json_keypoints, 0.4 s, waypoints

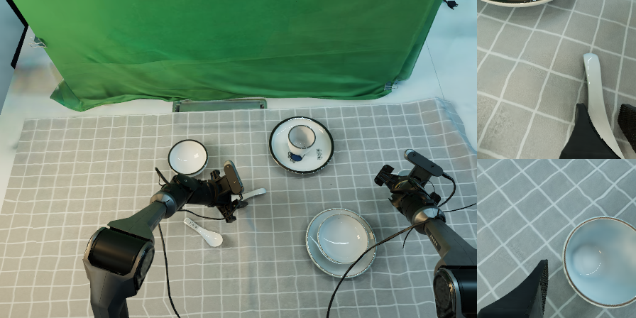R 389 -377 67, 44 -36 -82, -62 -78 1, 98. L 375 55 22, 20 -62 -76, -95 -33 2, 34. Camera 30 37 971, 44 2 -90, 1 -100 -2
{"right": {"points": [336.1, -333.8, 166.0, 425.0, -330.9, 66.2, 352.1, -423.3, 68.0]}, "left": {"points": [350.7, 129.3, 112.8, 349.1, 45.9, 22.4, 400.2, 63.5, 21.5]}}

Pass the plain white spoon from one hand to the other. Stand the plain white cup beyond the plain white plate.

{"right": {"points": [343.2, -341.3, 154.6, 434.0, -337.1, 56.3, 360.2, -430.2, 56.0]}, "left": {"points": [352.7, 127.0, 105.0, 353.2, 44.6, 13.8, 403.7, 62.6, 13.5]}}
